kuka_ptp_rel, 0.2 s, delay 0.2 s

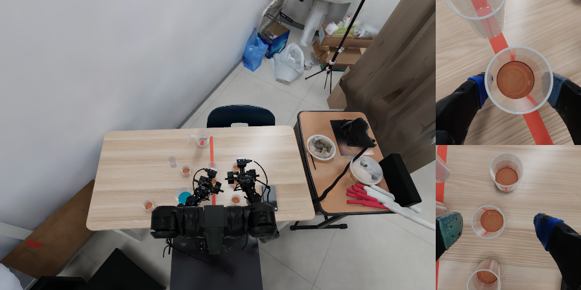R joints 0 17 -15 104 15 -13 -62, 311 -139 137, 58 5 -82, 9 -100 1, 70. L joints -10 -7 41 69 -15 12 31, 308 -3 42, 58 -27 -77, -41 -91 1, 49. Camera -171 5 1276, 50 -3 -87, -3 -100 2

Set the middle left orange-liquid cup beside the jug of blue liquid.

L: PTP_REL {A1 -0.14, A2 0.26, A3 0.12, A4 -0.16, A5 0.07, A6 0.14, A7 0.09}
L: GRIP(46.6)
